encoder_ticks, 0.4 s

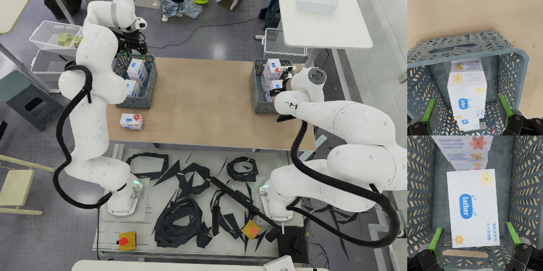R joints 14 -24 -16 -159 -7 159 -3, 468 -405 125, 41 6 -91, 15 -99 0, 81. L joints -11 33 12 -71 -3 90 11, 655 388 159, -23 4 -97, -18 -98 0, 81. Camera -221 -24 1069, 42 2 -91, 4 -100 0
2211,1777,1866,241,1971,3857,2011,81,1918,2423,2183,1244,2008,3068,2169,81

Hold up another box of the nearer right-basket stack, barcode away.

2209,1773,1868,245,1970,3851,2013,28,1919,2247,2177,1053,1928,3162,2101,82
